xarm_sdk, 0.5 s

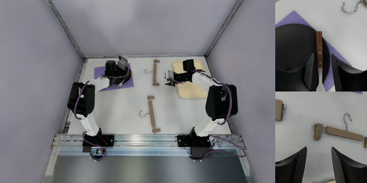R 395 -153 115, 21 83 -52, 91 3 41, 48. L 484 142 94, 71 -51 -48, -57 -82 1, 35. Camera -109 21 864, 49 3 -87, 1 -100 -3
right.set_servo_cartesian([395.0, -153.4, 115.0, 141.4, -48.3, 122.8])
right.set_gripper_position(448)
left.set_servo_cartesian([483.8, 142.4, 93.8, 178.9, -61.0, -34.0])
left.set_gripper_position(324)

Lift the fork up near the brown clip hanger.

right.set_servo_cartesian([394.8, -153.4, 115.3, 141.4, -48.2, 122.8])
right.set_gripper_position(445)
left.set_servo_cartesian([481.4, 150.3, 74.8, 179.2, -60.5, -33.1])
left.set_gripper_position(293)
